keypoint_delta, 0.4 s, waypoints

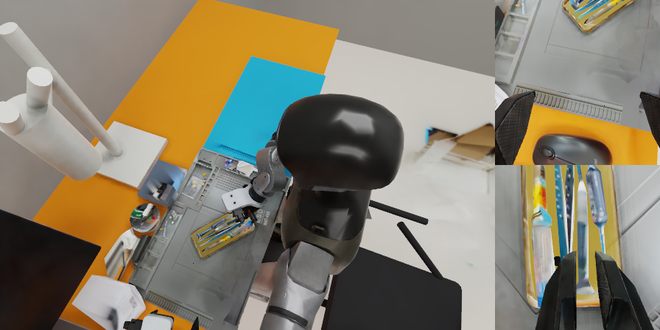R -34 727 206, -51 80 -31, -42 9 90, 13. L -149 621 -28, 11 74 67, 99 0 -16, 81. Camera 746, -1 89 45, 100 1 0

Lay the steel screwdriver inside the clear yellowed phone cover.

R500459503507500492500500499 L500500500505500499496500501
